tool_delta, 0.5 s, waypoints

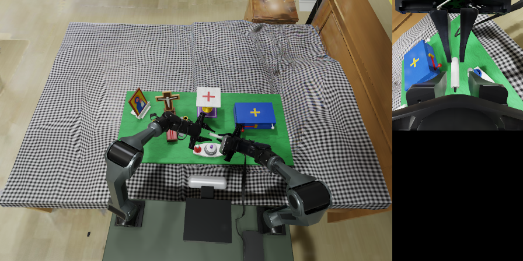R 118 907 455, -60 56 57, -30 51 -81, 12. L 77 903 463, 82 57 2, -32 50 -80, 33. Camera 1347, 1 88 47, 100 -2 0

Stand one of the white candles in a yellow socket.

R500500500500500500493 L495495504501498500499
